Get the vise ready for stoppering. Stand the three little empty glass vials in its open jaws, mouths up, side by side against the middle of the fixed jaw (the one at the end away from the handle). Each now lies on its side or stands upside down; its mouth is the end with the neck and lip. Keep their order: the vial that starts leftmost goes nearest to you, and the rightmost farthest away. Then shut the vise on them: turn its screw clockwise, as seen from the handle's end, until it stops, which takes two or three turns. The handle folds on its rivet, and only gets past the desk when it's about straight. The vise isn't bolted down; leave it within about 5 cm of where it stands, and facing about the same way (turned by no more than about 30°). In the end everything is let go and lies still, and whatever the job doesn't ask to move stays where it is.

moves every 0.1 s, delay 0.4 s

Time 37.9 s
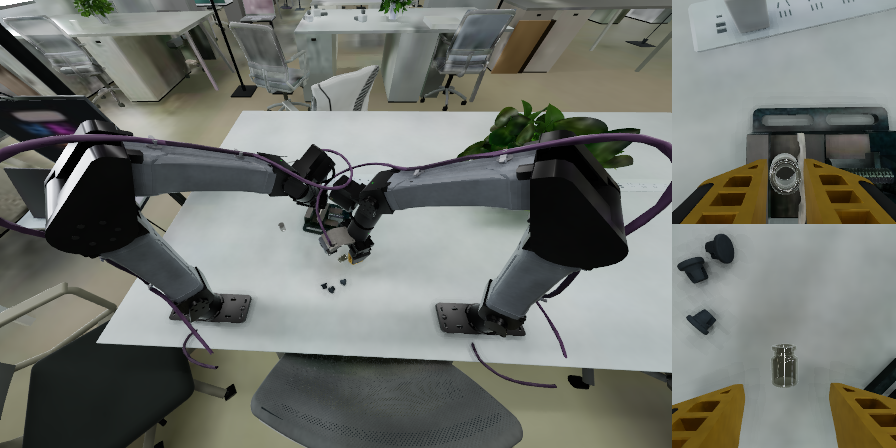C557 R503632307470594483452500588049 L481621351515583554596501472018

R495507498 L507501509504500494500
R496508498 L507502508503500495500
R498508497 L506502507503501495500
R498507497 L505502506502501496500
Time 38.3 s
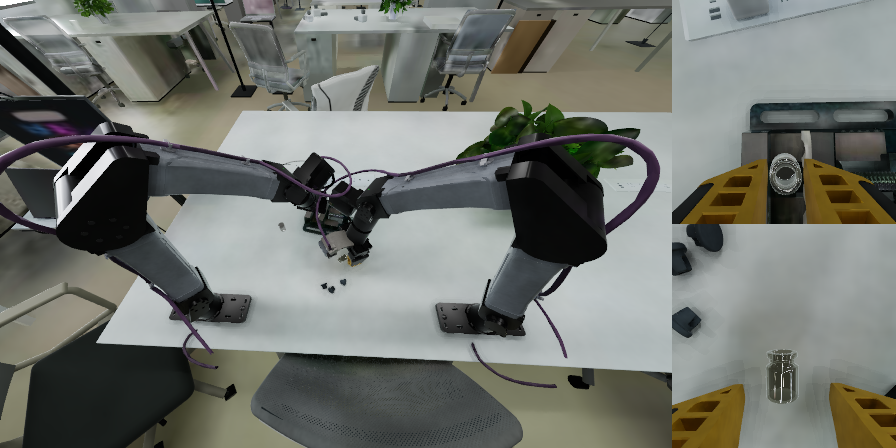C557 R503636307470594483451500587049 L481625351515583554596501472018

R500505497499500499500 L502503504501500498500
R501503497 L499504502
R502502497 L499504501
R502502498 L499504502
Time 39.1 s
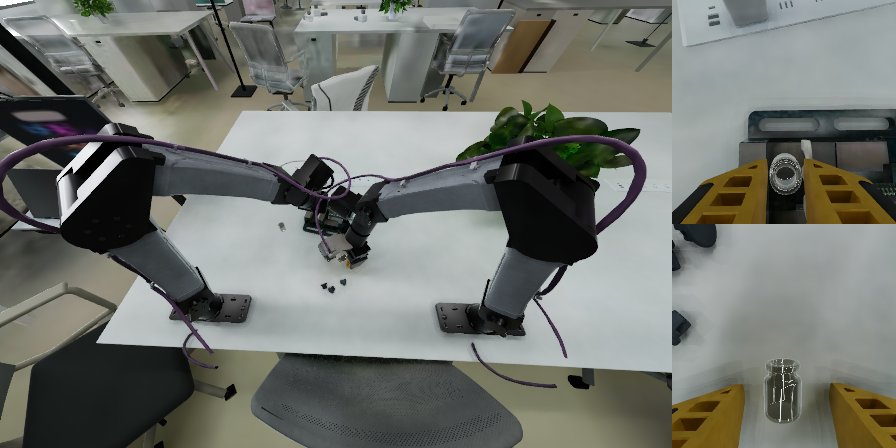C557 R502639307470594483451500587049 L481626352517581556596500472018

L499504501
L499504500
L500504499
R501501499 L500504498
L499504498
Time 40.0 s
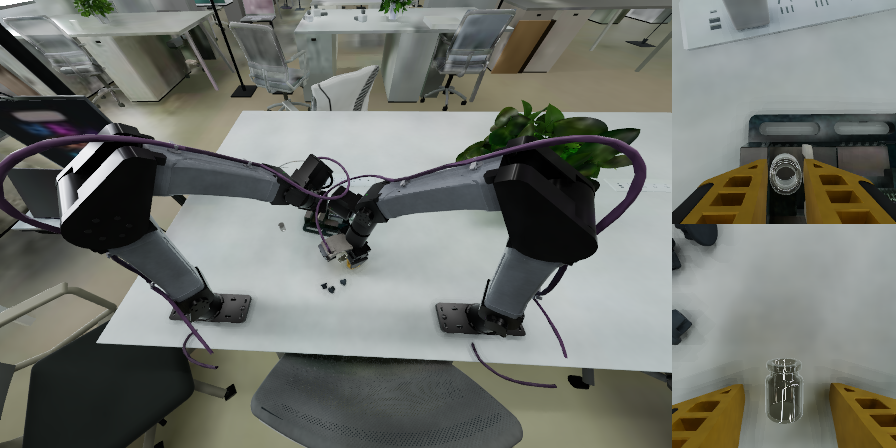C557 R502639307470594483451500587049 L481626353518580557596499472018

R500500499499500500492 L500503498498500501510
R500499500500500500492 L501499498
R500500500500500500492 L502498499
R500499499499500500492 L502498499
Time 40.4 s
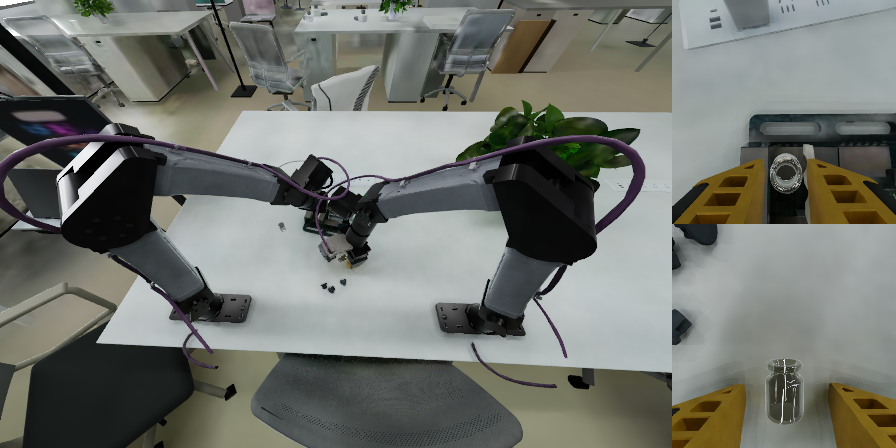C557 R502640307470594483451501587045 L481627353517581557596499472032

R500499499499500500492 L502498498
R500499499499500500492 L502498499
R500499499499500500492 L502498499
R500499499499500500492 L502498499
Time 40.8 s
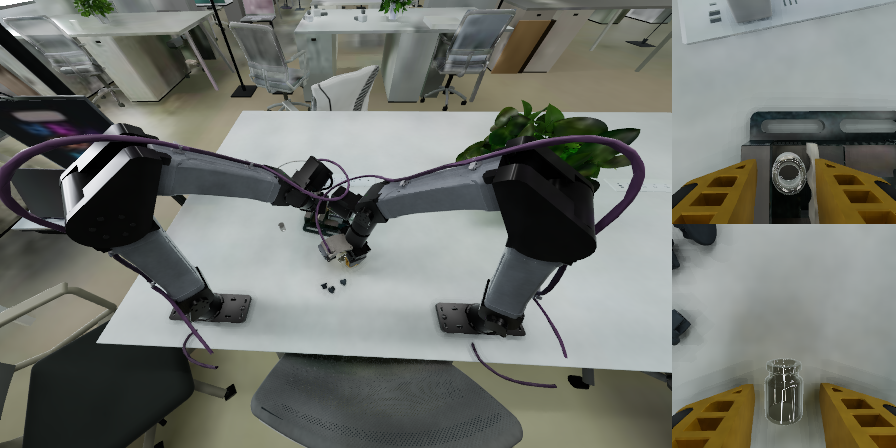C557 R502640307470594483451500587033 L481627353517581556596500472032

R500499499499500500492 L502498499
R500500499499500500492 L502498499
R500499499499500500492 L502498499
R500499499499500500495 L502498499
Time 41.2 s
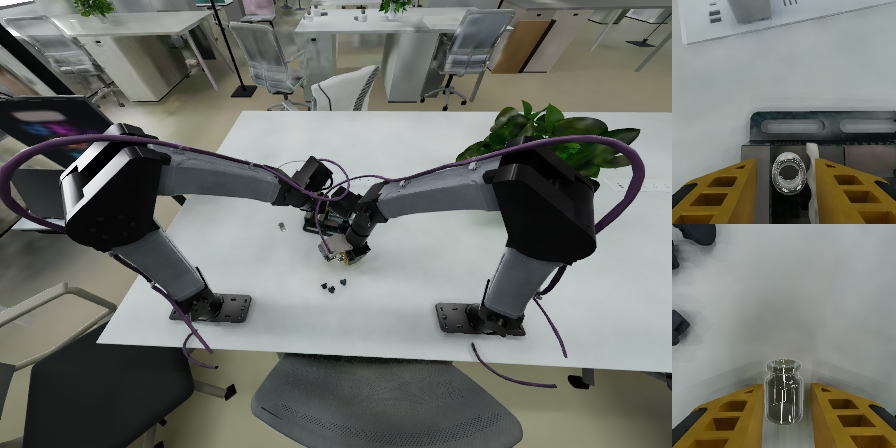C557 R502640307470594483451500587022 L481627353517581556596500472032

R500499499499500500495 L502498499
R497486502501500502506 L502498499
R493472504502500504500 L502498499
R495461505501501504500 L503497500
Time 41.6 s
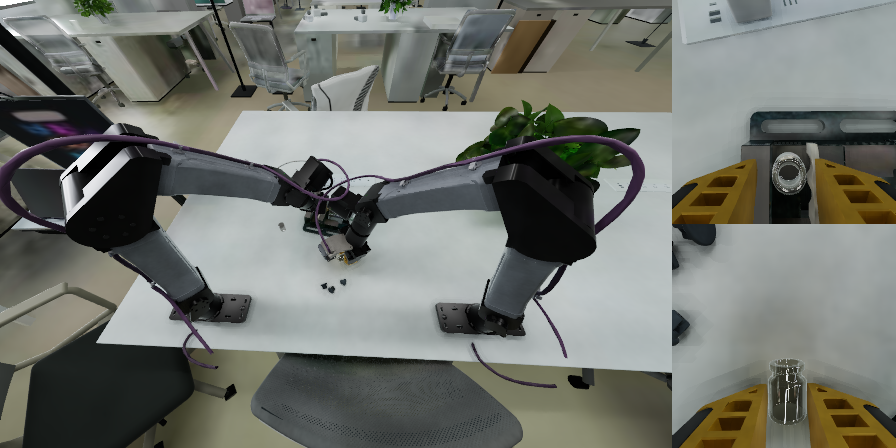C557 R502640307470594483451500587020 L481627353517581556596500472032

R496451507500502506500 L503497500
R501447506498504508500 L506485502502500497505
R505445502496506510500 L508472504504500495505
R508445505493508515500 L509466503503500494511
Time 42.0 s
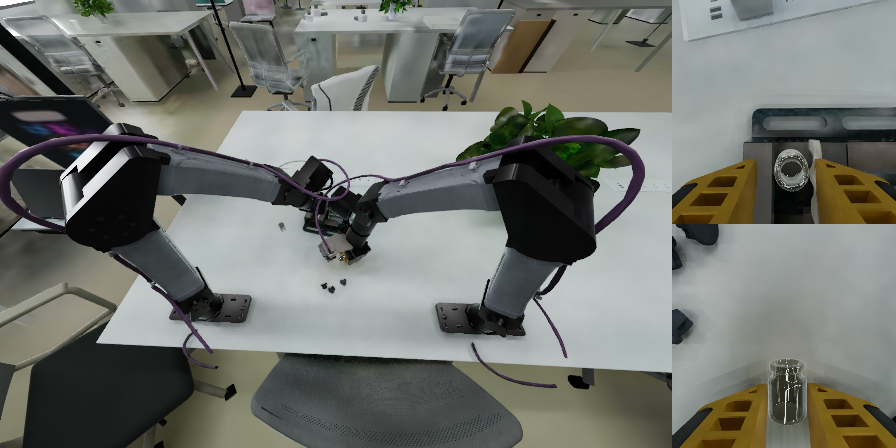C557 R502638307471594482451501587020 L480627352516582555596500472032

R507444507492510520500 L509461502503500493509
R507444507490510524500 L512454496503501491507
R508446504489510525500 L516450490502501489500
R507447503488510526500 L519447482500498485500
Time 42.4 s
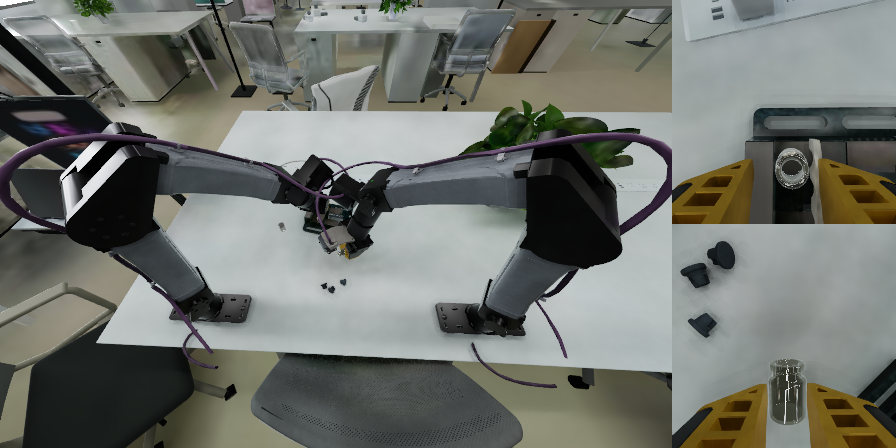C557 R503628308466592480453502588020 L480626353515582555596501472040

R506446503488510527500 L523447475498495482500
R507446503488510527500 L525450467496492478500
R507445505489509528500 L525452463495490475500
R509453507490509528500 L524454462494488474500
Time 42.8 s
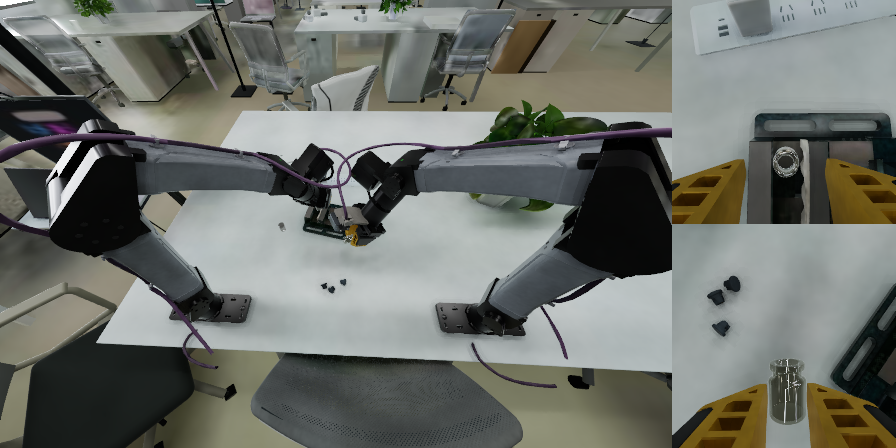C557 R507616311447582477464503593020 L482617352518582555596497473047

R512462509489509527500 L525454463494487473500
R508471507492506522500 L520461474496489478500
R510474509493506522500 L518460475497488477500
R513476511493507524500 L517457475497486476500
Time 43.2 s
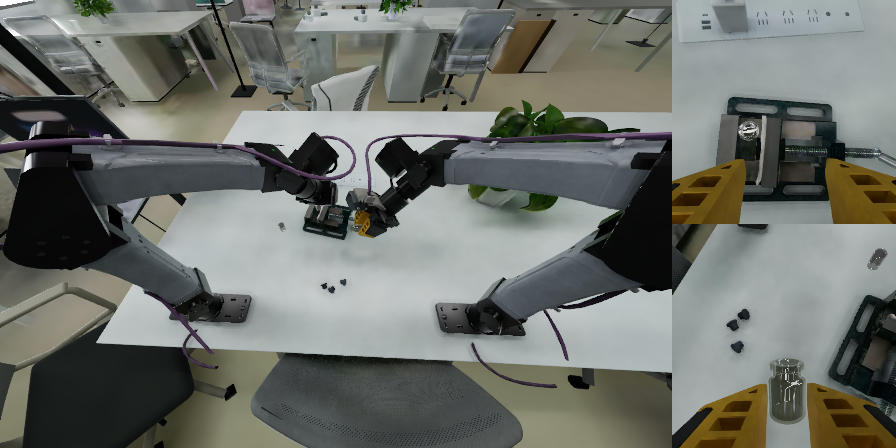C557 R512606313429566474474510596020 L488607341527581552596480481047

R512478509495506520500 L515461480499489480500
R509479507499505516500 L517457478499488478500
R504480504502502513500 L517456477498487477500
R503482501502501510500 L513461481499489480500
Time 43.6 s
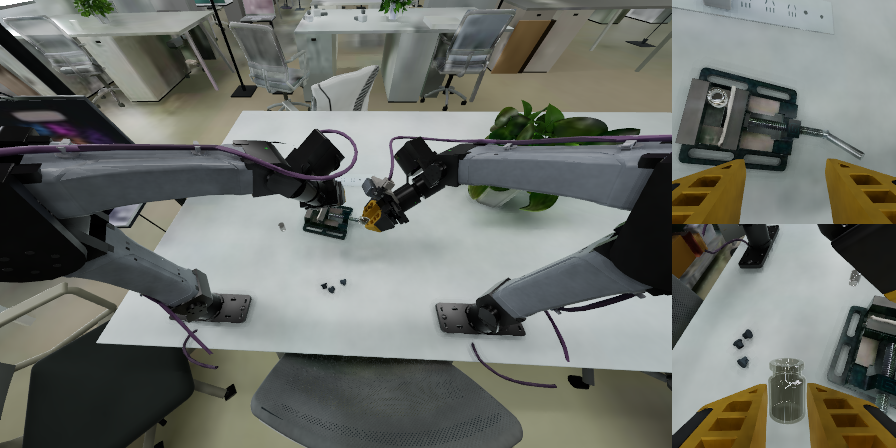C557 R516604316418551474481519596020 L494601333534579550593464493047

R502484502503501508500 L515456480499489478496
R500485502503501506500 L515454480499487476500
R500486501503500506500 L513458483500489479500
R500485501503500505500 L517465483499488479500
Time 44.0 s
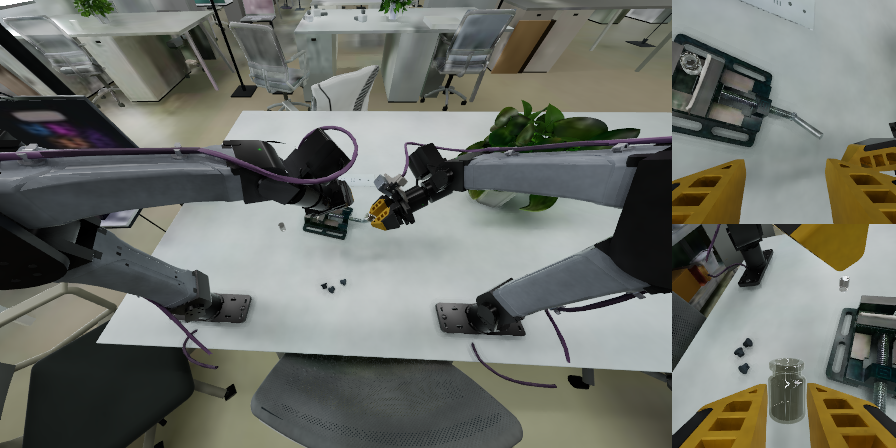C557 R519604318413543476485523596020 L499594325542576549587450502047

R500485501504500505500 L517472487499487480500
R500485501504500505500 L516476490499489483500
R500485501503500505500 L518481497501491485500
R500485501504500505500 L519485504502493487500
